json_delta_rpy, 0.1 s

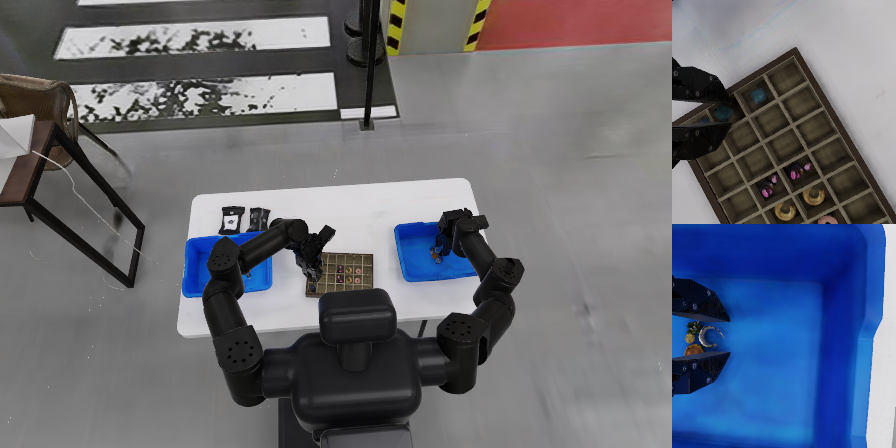R 511 -411 15, 0 0 -100, -99 -11 0, 33. L 418 95 43, 0 0 -100, -60 -80 0, 20. Camera -160 44 1437, 50 -3 -87, -7 -100 0

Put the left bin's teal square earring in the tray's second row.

{"right": {"position": {"x": 0.2, "y": -0.3, "z": 1.0}, "grip": 0.16}, "left": {"grip": 0.32}}
